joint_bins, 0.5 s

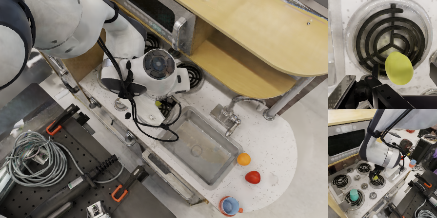R joints 17 55 -10 -108 64 162 -58, 580 40 114, 10 17 -98, -15 98 16, 71. Camera 332 -240 960, 26 26 -93, 70 -71 0

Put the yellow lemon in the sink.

127 128 129 128 129 129 127 204
